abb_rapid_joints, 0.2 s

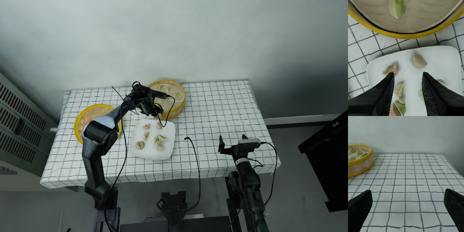R joints -3 -1 2 -1 18 1, 179 -295 158, 96 -2 -27, -2 -100 1, 99. L joints -30 111 -92 -1 64 -6, 367 78 122, 15 -6 -99, -40 -92 0, 36. Camera -176 -9 916, 55 -3 -83, -8 -100 -2
T_ROB_R: MoveAbsJ [-2.5,-0.8,2.1,-1.3,18.2,0.5], vmax, fine, tool0;
T_ROB_R: g_MoveTo 99.4;
T_ROB_L: MoveAbsJ [-30.0,110.9,-91.5,-1.2,63.8,-6.3], vmax, fine, tool0;
T_ROB_L: g_MoveTo 36.0;

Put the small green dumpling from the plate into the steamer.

T_ROB_L: MoveAbsJ [-33.1,107.3,-82.1,-1.7,60.2,-8.8], vmax, fine, tool0;
T_ROB_L: g_MoveTo 35.5;
